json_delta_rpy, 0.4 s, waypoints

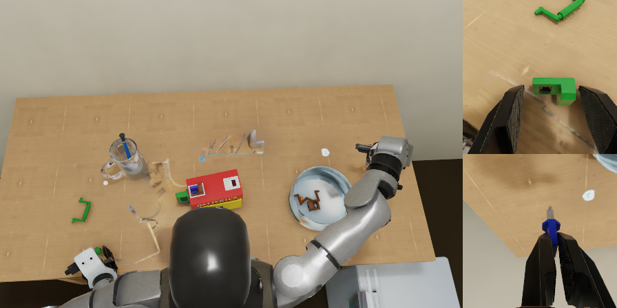R 311 -396 152, 34 -8 -94, 25 97 1, 6. L 125 325 19, 69 42 -59, 52 -85 0, 47. Camera -42 -15 1046, 39 -3 -92, -4 -100 1

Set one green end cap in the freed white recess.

{"right": {"grip": 0.00}, "left": {"position": {"x": 1.0, "y": 0.2, "z": 0.0}, "rotation": {"roll": -0.1, "pitch": 0.1, "yaw": 0.1}, "grip": 0.02}}
